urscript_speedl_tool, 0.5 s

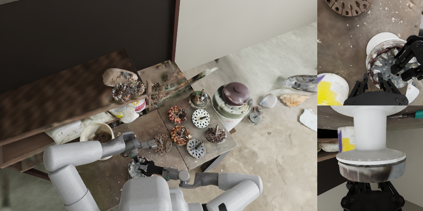R -111 1132 240, -94 23 25, -26 0 -97, 26. L -147 1132 288, 0 100 0, 42 0 -91, 22. Camera 1276, -1 87 50, 100 1 0

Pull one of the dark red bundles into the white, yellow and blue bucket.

speedl(in_tool([0.000, -0.001, 0.025, 0.00, 0.00, 0.00]), a=5) # right
rq_move(168) # right
speedl(in_tool([0.000, -0.004, 0.025, -0.01, -0.02, -0.04]), a=5) # left
rq_move(182) # left
